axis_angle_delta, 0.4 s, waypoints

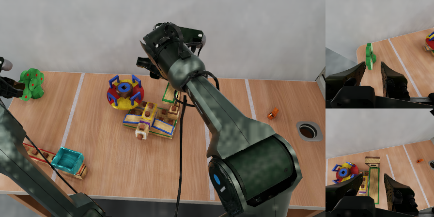R 346 -35 217, 47 -9 -88, -21 -98 -1, 52. L 370 441 125, 66 -18 -73, -29 -96 -3, 39. Camera -112 -31 712, 58 3 -81, 6 -100 0

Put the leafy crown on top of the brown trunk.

right position: 0.0 0.0 0.0; rotation: -0.66 0.61 -0.44 0.1; gripper: 5.3
left position: 0.6 2.7 -2.0; rotation: -0.58 -0.28 0.77 3.2; gripper: 3.8
